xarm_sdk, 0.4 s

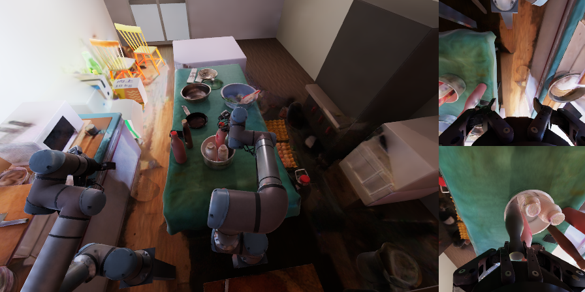R 624 -292 301, 50 1 -87, -2 100 0, 36. L 371 368 399, 46 0 -89, -3 100 -1, 88. Camera -129 -112 1110, 62 -9 -78, -14 -99 0
right.set_servo_cartesian([624.0, -291.7, 301.3, 179.7, 29.9, -179.0])
right.set_gripper_position(347)
left.set_servo_cartesian([371.3, 368.4, 399.0, -179.2, 27.3, -178.2])
left.set_gripper_position(849)

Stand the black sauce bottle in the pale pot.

right.set_servo_cartesian([623.9, -292.8, 282.7, 179.7, 29.9, -179.0])
right.set_gripper_position(1)
left.set_gripper_position(850)
